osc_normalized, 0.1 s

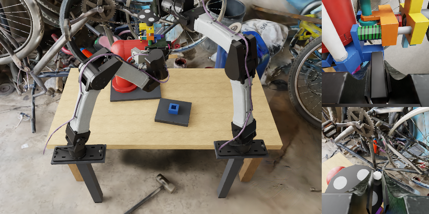R 485 13 839, 78 61 -8, 62 -78 6, 14. L 413 -21 704, 98 13 11, -10 -7 99, 18. Camera -578 26 1402, 66 -3 -75, -4 -100 0

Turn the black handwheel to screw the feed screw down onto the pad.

[0.003, -0.001, 0.001, 0.000, 0.000, 0.000, 1.00, 0.000, 0.000, 0.000, 0.000, 0.000, 0.000, 1.00]
